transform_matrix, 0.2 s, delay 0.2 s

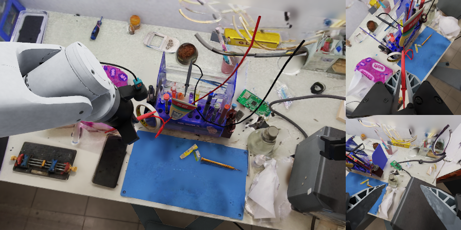R 352 -305 264, 54 13 -83, 25 -97 1, 82. L 321 134 228, 22 -18 -96, -78 -63 -6, 9. Camera 121 2 790, 38 7 -92, 18 -98 0
right matrix: 0.803 0.251 0.540 0.352 0.214 -0.968 0.132 -0.305 0.556 0.010 -0.831 0.264; gripper: 0.082
left matrix: 0.592 -0.776 0.217 0.321 -0.757 -0.628 -0.181 0.134 0.276 -0.057 -0.959 0.228; gripper: 0.009

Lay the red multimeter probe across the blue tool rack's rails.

left matrix: 0.710 -0.609 0.354 0.410 -0.584 -0.790 -0.187 0.105 0.393 -0.074 -0.917 0.236; gripper: 0.003
